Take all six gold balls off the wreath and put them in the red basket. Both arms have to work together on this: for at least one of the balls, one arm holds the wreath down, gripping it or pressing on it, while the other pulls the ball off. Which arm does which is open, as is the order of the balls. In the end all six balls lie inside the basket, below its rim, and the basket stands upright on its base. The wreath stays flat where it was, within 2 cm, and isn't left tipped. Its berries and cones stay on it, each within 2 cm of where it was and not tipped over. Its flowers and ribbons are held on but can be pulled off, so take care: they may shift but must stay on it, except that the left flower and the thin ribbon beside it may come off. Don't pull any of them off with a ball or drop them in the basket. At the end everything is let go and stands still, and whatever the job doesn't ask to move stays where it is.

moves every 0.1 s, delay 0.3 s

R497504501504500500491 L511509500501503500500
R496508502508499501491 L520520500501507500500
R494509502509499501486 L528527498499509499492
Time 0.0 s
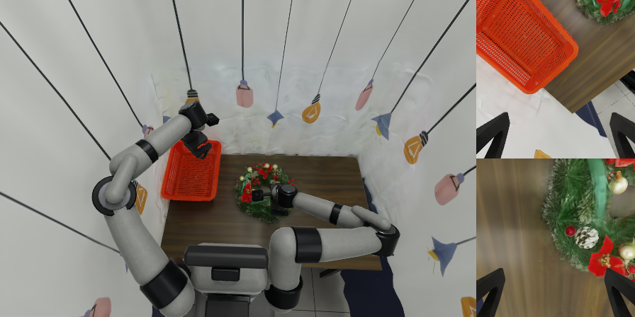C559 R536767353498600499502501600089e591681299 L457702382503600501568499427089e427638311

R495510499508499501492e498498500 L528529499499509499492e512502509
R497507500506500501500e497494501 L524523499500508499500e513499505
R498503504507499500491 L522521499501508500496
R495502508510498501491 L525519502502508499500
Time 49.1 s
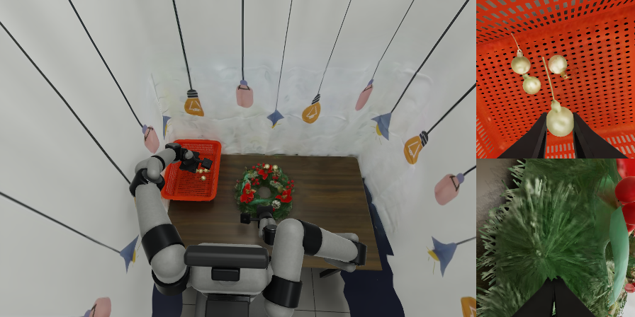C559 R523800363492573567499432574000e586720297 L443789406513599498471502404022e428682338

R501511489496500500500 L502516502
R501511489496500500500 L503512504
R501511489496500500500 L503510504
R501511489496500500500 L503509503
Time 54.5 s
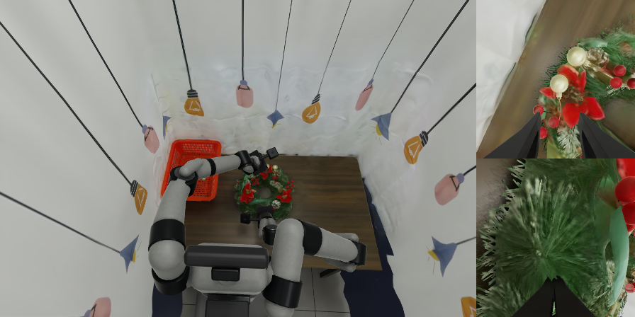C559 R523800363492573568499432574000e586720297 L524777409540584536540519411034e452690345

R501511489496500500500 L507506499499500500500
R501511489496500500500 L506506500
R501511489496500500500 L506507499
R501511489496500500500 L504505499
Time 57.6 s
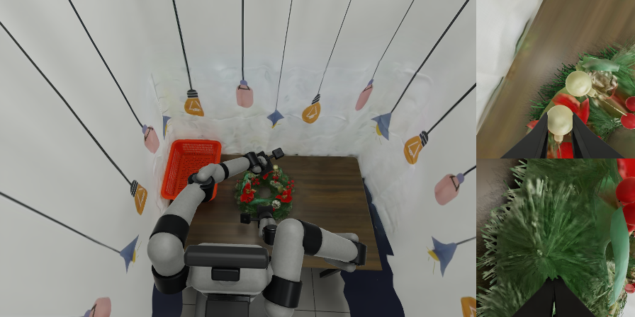C559 R523800363492573568499432573000e586720297 L533784412541585533542515410019e464697344

R501511489496500500500 L496500502
R501511489496500500500 L497501502
R501511489496500500500 L497501502
R501511489496500500500 L498500501
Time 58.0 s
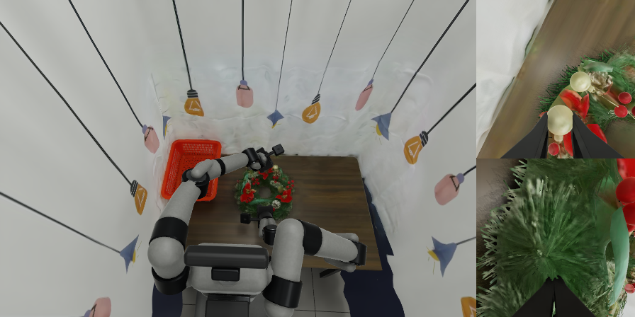C559 R523800363492573568499432573000e586720297 L532779413540585535542517411019e461693345

R501511489496500500500
R501511489496500500500 L498500501
R501511489496500500500
R501511489496500500500
R501511489496500500500
R501511489496500500500
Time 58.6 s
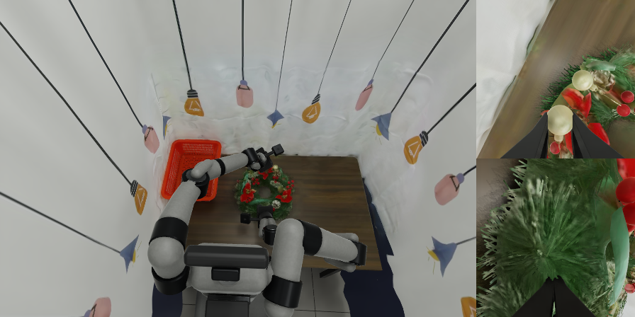C559 R523800363492573568499432573000e586720297 L531779413540585535542517411019e461693345

R501511489496500500500
R501511489496500500500 L486500501500501501490
R501511489496500500500 L471499502499502503490
R501511489496500500500 L460498504499503504490
R501511489495500500500 L461495505499503504490
R501511489496500500500 L471496503499503503490
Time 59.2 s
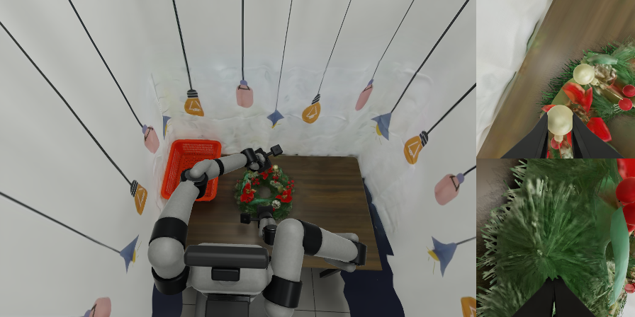C559 R523800363492573568499432573000e586720297 L526780413538586535541518411019e458692345

R501511489496500500500 L474496502499503503490
R501511489496500500500 L471496502499504503490
R501511489496500500500 L472496503499504503490
R501511489496500500500 L468496504500504503490
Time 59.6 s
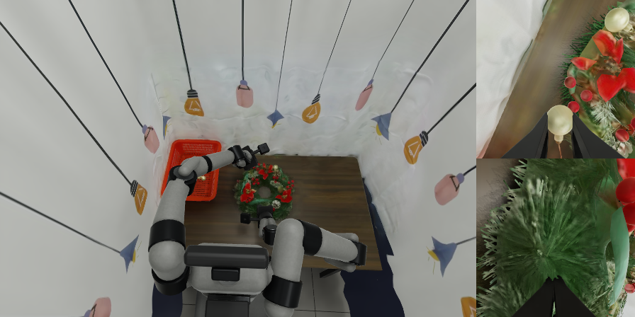C559 R523800363492573568499432573000e586720297 L511779415534588533538519410019e450687345

R501511489496500500500 L469496502500504503490
R501511489495500500500 L472497502499503503490
R501511489496500500500 L470496503499503504490
R501511489496500500500 L469496503499505504490
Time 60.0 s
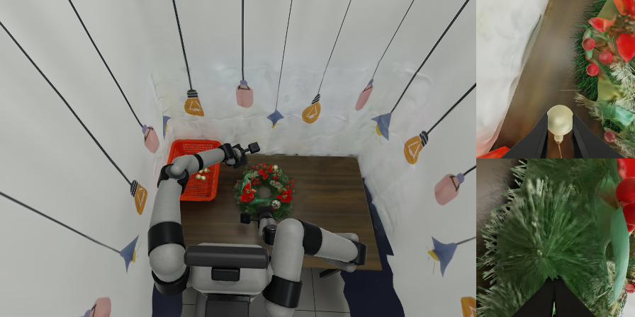C559 R523800363492573568499432573000e586720297 L499778416531590531534520408019e444684344

R501511489496500500500 L472497502499504503490
R501511489496500500500 L470497503499503503490
R501511489496500500500 L468497502499504504490
R501511489496500500500 L471496502499504504490
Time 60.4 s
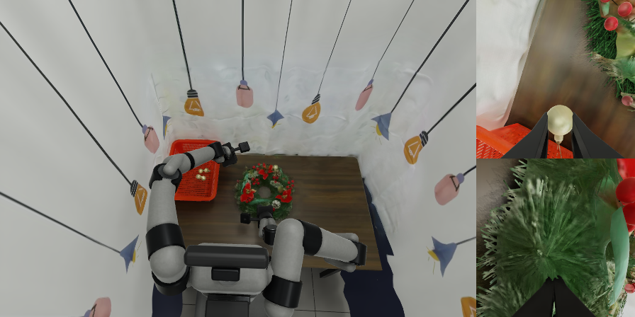C559 R523800363492573568499432573000e586720297 L486778418527592529530520407019e439681342

R501511489496500500500 L470496503499503503490
R501511489496500500500 L468496503499504503490
R501511489496500500500 L469497503499503504490
R501511489496500500500 L466497504499502504490
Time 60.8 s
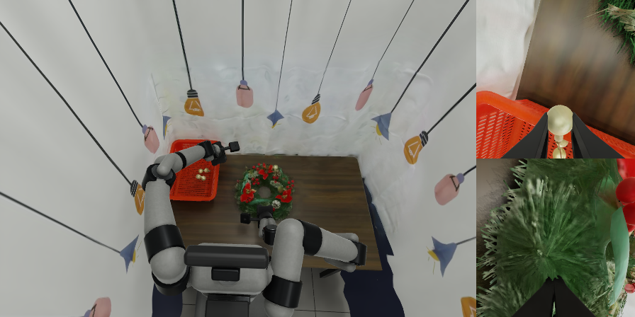C559 R523800363492573568499432573000e586720297 L475778418525593526525520405019e435679341

R501511489496500500500 L468496503499504504490
R501511489496500500500 L471497502499504504490
R501511489495500500500 L467500503499503504490
R501511489495500500500 L467503503499504504490
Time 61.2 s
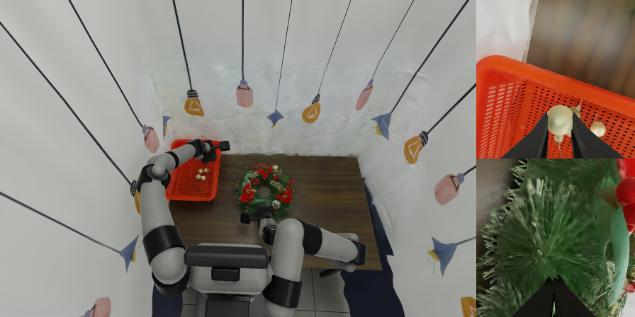C559 R523800363492573568499432573000e586720297 L462777420521595524521520404019e432678340

R501511489496500500500 L470505501499503504490
R501511489496500500500 L474517498498502503490
R501511489496500500500 L479527498498502501490
R501511489496500500500 L484527497498502501490
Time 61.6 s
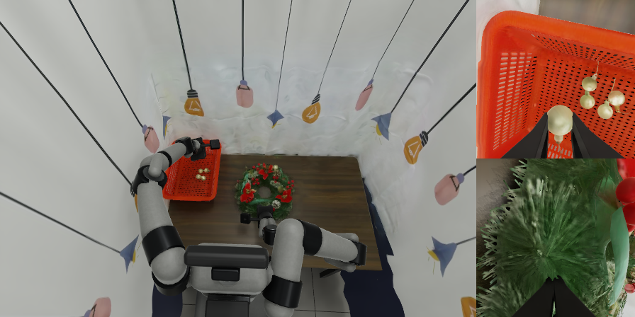C559 R523800363492573568499432573000e586720297 L449776423516596525517522404019e430679339

R501511489496500500500 L495529496497502500490
R501511489496500500500 L505528499498502499490
R501511489496500500500 L506527498
R501511489496500500500 L505524496
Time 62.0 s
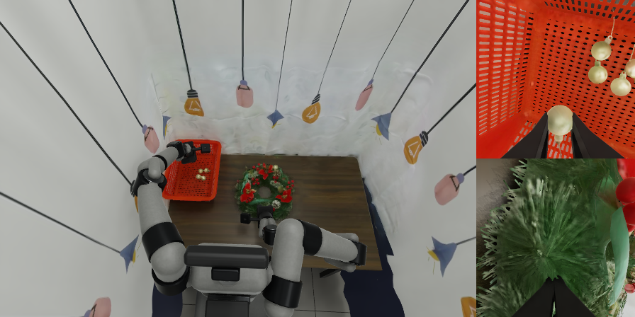C559 R523800363492573568499432573000e586720297 L439786423513596524516522404019e429685340

R501511489496500500500 L504517499
R501511489495500500500 L505513500
R501511489496500500500 L506511499
R501511489496500500500 L506511499
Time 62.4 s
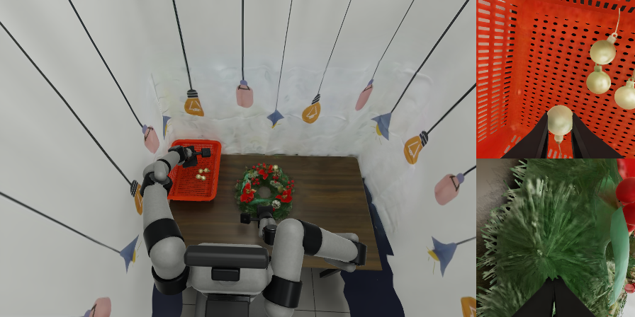C559 R523800363492573568499432573000e586720297 L439795422514596522516520403019e431692341

R501511489496500500500 L505509500
R501511489496500500500 L505509499
R501511489495500500500 L505509499
R501511489496500500500 L505508500
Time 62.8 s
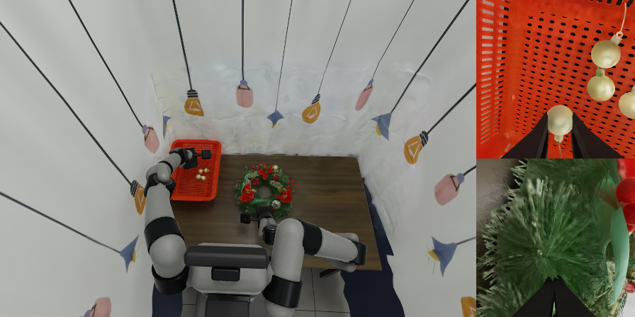C559 R523800363492573568499432573000e586720297 L439799422514596522516520403019e433695342

R501511489496500500500 L505505500500502500517
R501511489496500500500 L505503499500502500517
R501511489496500500500 L505501499500502500513
R501511489496500500500 L504501500
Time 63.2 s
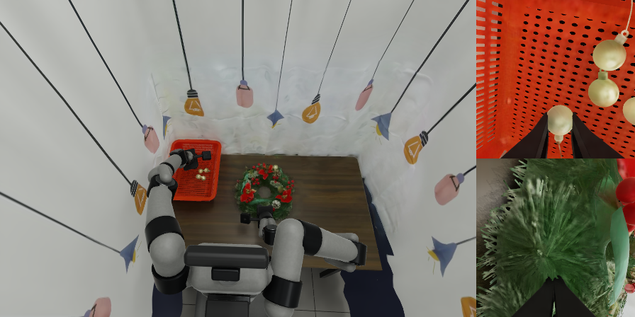C559 R523800363492573568499432573000e586720297 L439801422514596522516520403021e434697342

R501511489496500500500 L503500501
R501511489496500500500 L503500500
R501511489496500500500 L504501499
R501511489496500500500 L502500500
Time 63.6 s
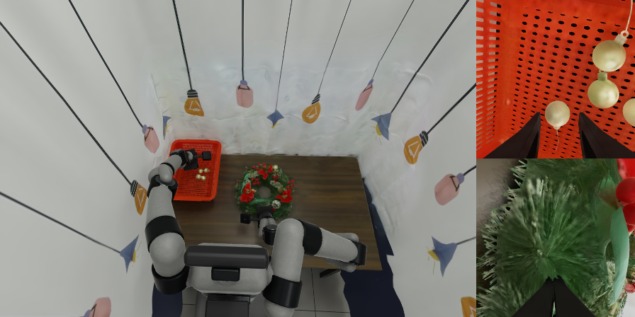C559 R523800363492573568499432573000e586720297 L440801422514596522515520403033e434697342

R501511489496500500500
R501511489495500500500
R501511489496500500500
R501511489496500500500
R501511489496500500500 L500486500
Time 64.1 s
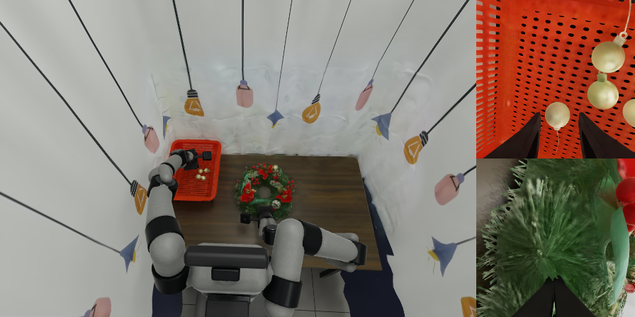C559 R523800363492573568499432573000e586720297 L440801422514596522514520403033e434695342

R501511489496500500500 L500471500
R501511489496500500500 L502450503
R501511489496500500500 L498438505501497501500
R501511489495500500500 L511447502503502502500
R501511489496500500500 L526461497505508503500
R501511489496500500500 L534480494506511503500
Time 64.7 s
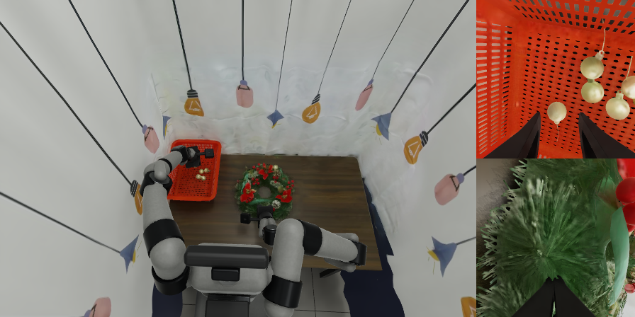C559 R523800363492573568499432573000e586720297 L444787422515596522513520403033e431686340

R501511489496500500500 L535491495506512503500
R501511489496500500500 L525495498505509503500
R501511489496500500500 L527497498506510504500
R501511489496500500500 L530496498507512504500
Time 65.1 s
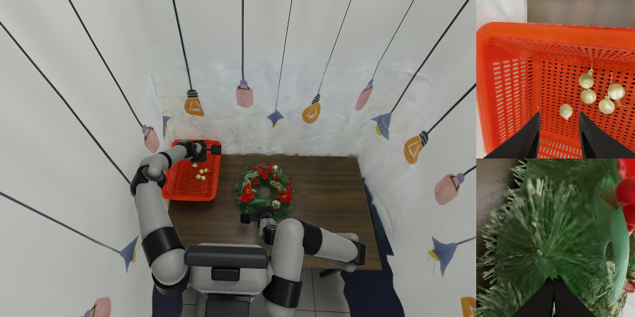C559 R523800363492573568499432573000e586720297 L456777419515595527498527404033e431676338

R501511489495500500500 L529498496505510503500
R501511489495500500500 L530498497506510503500
R501511489496500500500 L530498498507512505500
R501511489496500500500 L527498497505510504500
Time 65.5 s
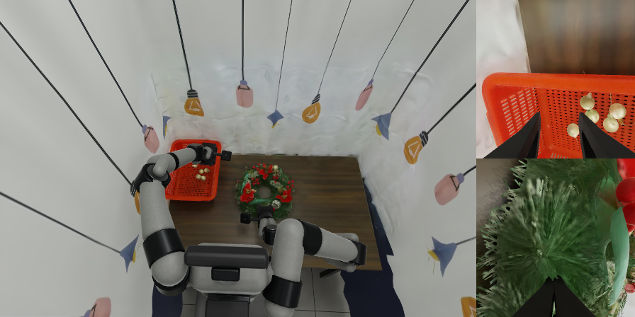C559 R523800363492573568499432573000e586720297 L469777417517594531483534407033e434674339

R501511489496500500500 L530497497506510503500
R501511489496500500500 L531498498507512504500
R501511489495500500500 L528499497506510504500
R501511489496500500500 L531498496506510503500
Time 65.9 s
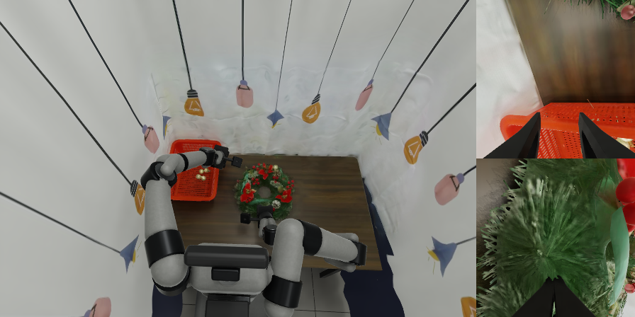C559 R523800363492573568499432573000e586720297 L480777415518591536467540414033e439674340

R501511489496500500500 L531498497507512504500
R501511489496500500500 L527498498506510504500
R501511489496500500500 L529498497506510503500
R501511489496500500500 L532498497507512504500
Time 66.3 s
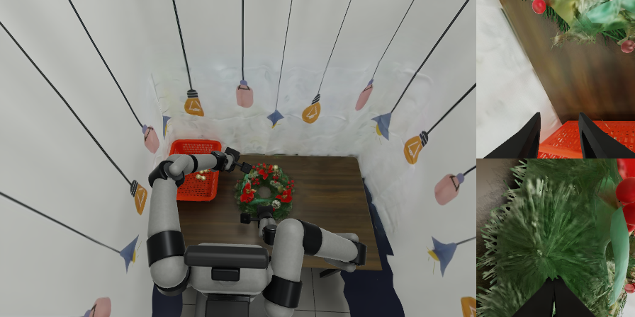C559 R523800363492573568499432573000e586720297 L493777412520589541452545425033e445674341

R501511489496500500500 L528499497506510504500
R501511489496500500500 L530498497506511503500
R501511489496500500500 L531498498507512504500e513505502
R501511489496500500500 L526498500506510503500e511505502
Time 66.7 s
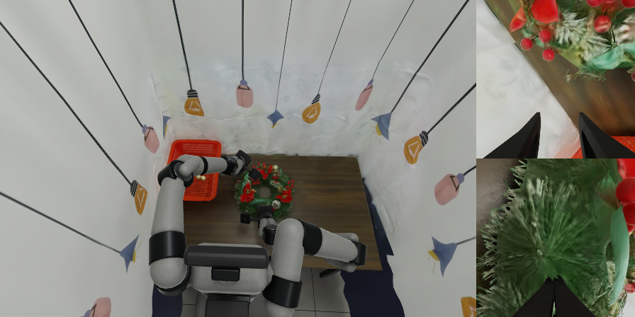C559 R523800363492573568499432573000e586720297 L506778409523587544439548437033e451675341

R501511489496500500500 L528500498505509503500
R501511489496500500500 L532501496506511504500
R501511489496500500500 L529501495505510503500
R501511489496500500500 L526502496504509503500
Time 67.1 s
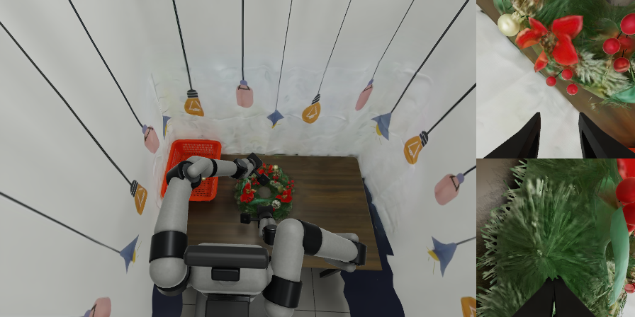C559 R523800363492573568499432573000e586720297 L517776408527584548428550452033e457676341

R501511489496500500500 L522502499505508503500
R501511489496500500500 L520502500505507503500
R501511489495500500500 L519503497503507502500
R501511489496500500500 L510501499502504501500e501506501
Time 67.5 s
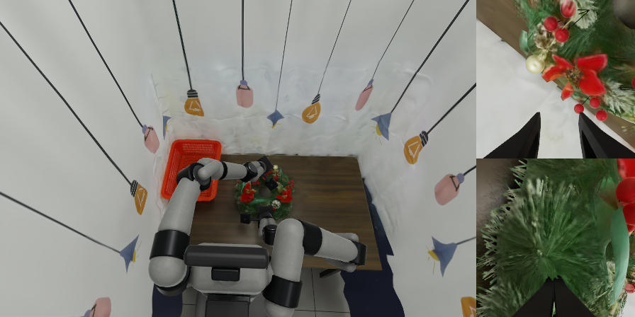C559 R523800363492573568499432573000e586720297 L529777406530581550420550466033e464678341

R501511489496500500500 L504504503e498508502
R501511489496500500500 L502506505500499501500
R501511489496500500500 L502508504
R501511489496500500500 L504505504
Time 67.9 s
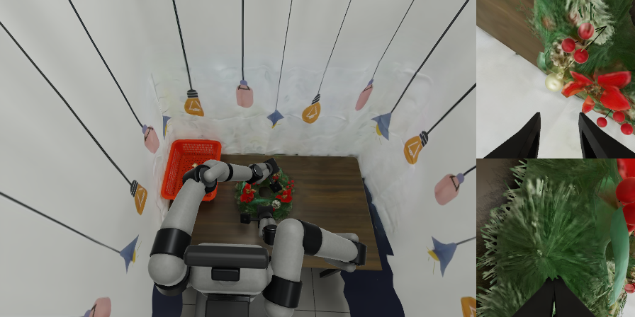C559 R523800363492573568499432573000e586720297 L536777405534580550417551475033e467681341

R501511489496500500500 L505506502500500501500
R501511489496500500500 L504506502
R501511489496500500500 L505505502500501501500
R501511489496500500500 L502504502
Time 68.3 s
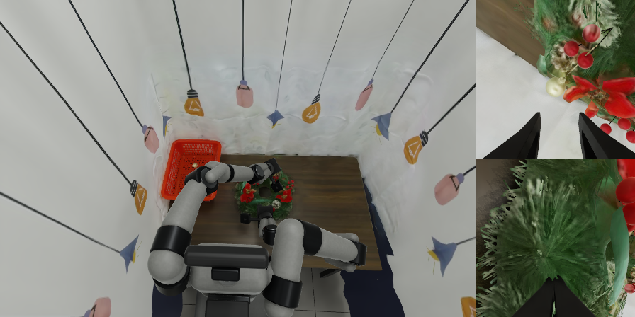C559 R523800363492573568499432573000e586720297 L537780406533580551417550475033e468684341

R501511489496500500500 L499503502
R501511489495500500500 L498502501
R501511489496500500500 L498501501
R501511489496500500500 L498501501
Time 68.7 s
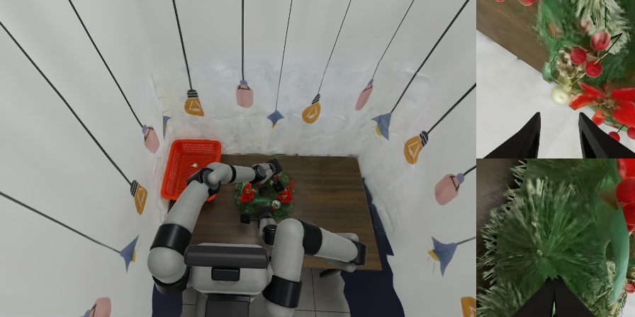C559 R523800363492573568499432573000e586720297 L539781407534579551417550477033e470685341

R501511489495500500500 L498501501
R501511489496500500500 L498501501
R501511489496500500500
R501511489495500500500
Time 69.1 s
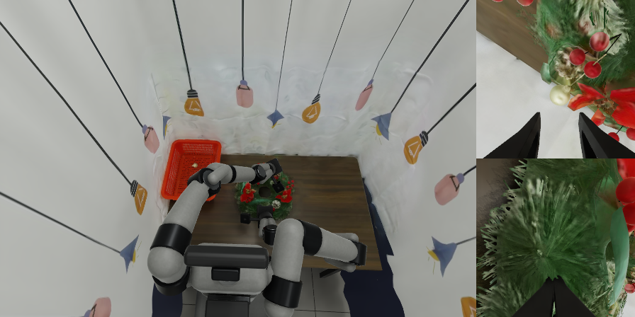C559 R523800363492573568499432573000e586720297 L539781407533580551417550476033e470686341

R501511489496500500500 L502507505
R501511489496500500500 L505515510
R501511489496500500500 L507519509
R501511489495500500500 L509519505
R501511489496500500500 L510515504
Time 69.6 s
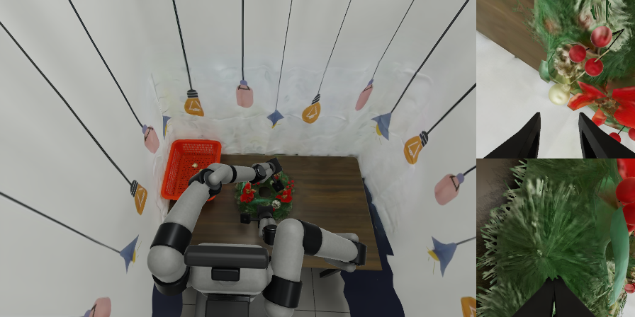C559 R523800363492573568499432573000e586720297 L539783410532579552416549476033e471689340

R501511489496500500500 L509512504
R501511489496500500500 L505508501500500499476
R501511489496500500500 L503504499500500499476
R501511489496500500500 L501502500500500500483
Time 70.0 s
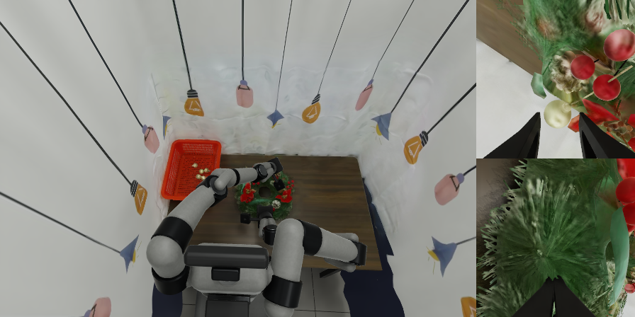C559 R523800363492573568499432573000e586720297 L541789413532580551416549476034e475696339

R501511489496500500500 L502502498500500500483
R500510490496500500500 L501499497499500500483
R500510490496500500500 L501495496
R500509490496500500500 L499487496
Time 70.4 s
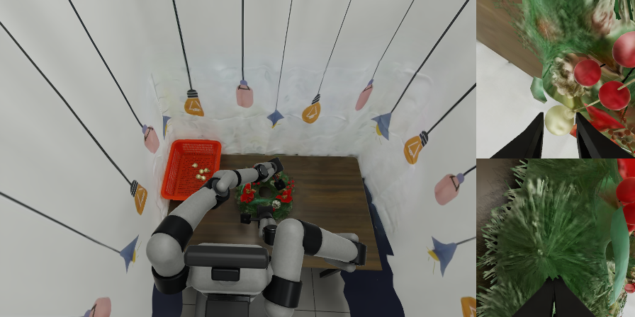C559 R523801363492573567499432574000e586720297 L542790413532579552416549476028e476698339

R500509490496500500500 L499481495
R500510490496500500500 L497475497
R500510490496500500500 L493469501e485473504
R500510490496500500500 L492479504e488483503
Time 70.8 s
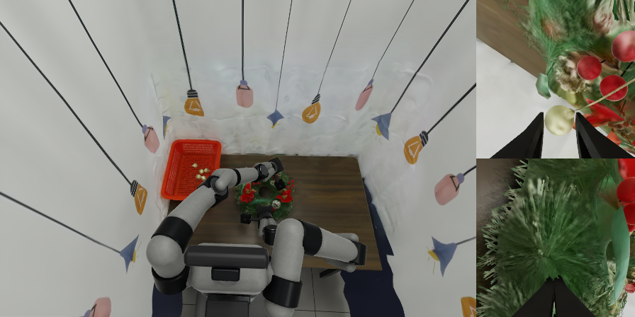C559 R523801363492573567499432574000e586720297 L543787410533580549416549477028e474694339

R500510490496500500500 L493491505
R500510490496500500500 L496499503
R500510490496500500500 L496499503
R500510490496500500500 L497499503
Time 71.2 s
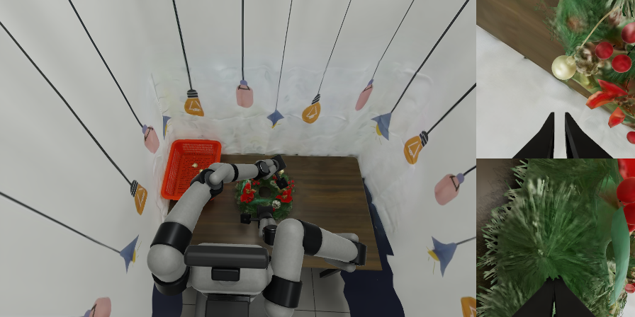C559 R523801363492573567499432574000e586720297 L543779410533580550417550476005e471687341

R500510490496500500500 L500500500
R500510490496500500500 L500500500
R500510490496500500500
R500510490496500500500
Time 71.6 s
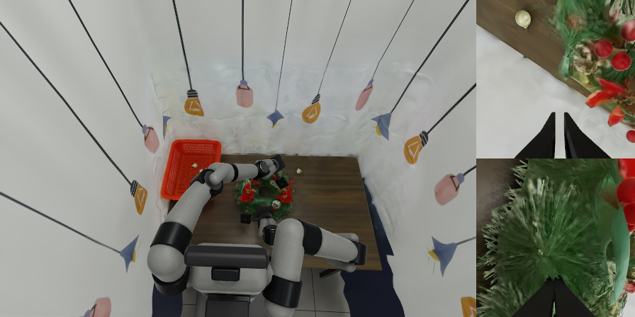C559 R523801363492573567499432574000e586720297 L542779410533580550417550476007e471687341

R500510490496500500500
R500510490496500500500
R500504494496500500500 L496486498498497500500
R500497498496500500500 L492471496497494499500
R499496499496500500500 L492470500498494499500
R499483498 L482463503498492499505
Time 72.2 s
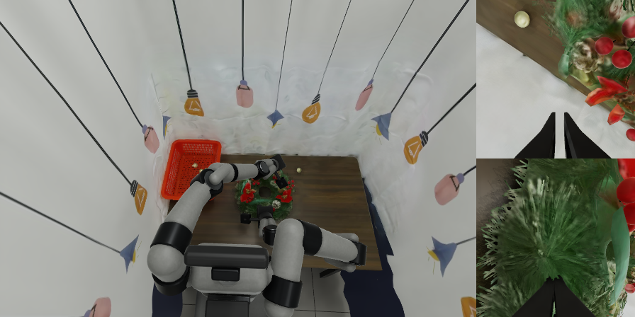C559 R523801363492574567499432574000e586719297 L541778409531581550416548474007e470685340

R501469496 L473458499495489499505
R509456505496504504514 L462452503495487499506
R518450515494509508507 L456454507496487498500
R523458522495509508507 L456464506496488499500
